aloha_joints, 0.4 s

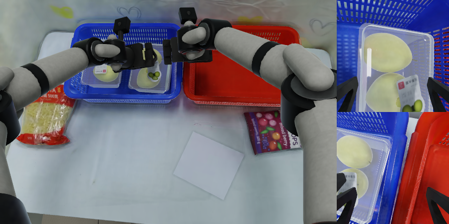R joints -70 8 -86 -52 118 30 19, 552 0 130, 37 26 -89, 20 -96 -19, 88. L joints -63 30 -81 -64 115 22 8, 552 125 103, 46 -35 -82, -4 -93 37, 88. Camera 88 -14 826, 37 6 -93, 5 -100 -5
[-1.095, 0.526, -1.407, -1.121, 2.006, 0.387, 0.147, 0.98, -1.225, 0.135, -1.493, -0.911, 2.064, 0.527, 0.324, 0.98]

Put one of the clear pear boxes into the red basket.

[-1.107, 0.512, -1.409, -1.081, 1.984, 0.419, 0.101, 1.00, -1.226, 0.118, -1.584, -0.888, 2.176, 0.438, 0.323, 1.00]
